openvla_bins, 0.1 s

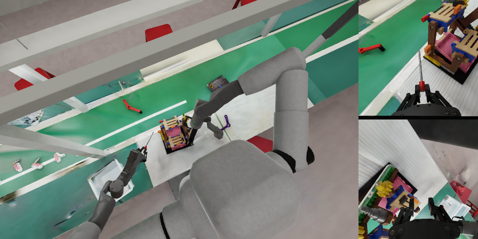R 53 121 849, -21 68 71, -18 68 -71, 29. L -201 169 902, 33 -58 75, 91 40 -9, 11. Camera 1014, 0 -29 -96

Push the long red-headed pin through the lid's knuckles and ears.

133 126 132 113 132 146 101 127 126 126 130 133 152 0
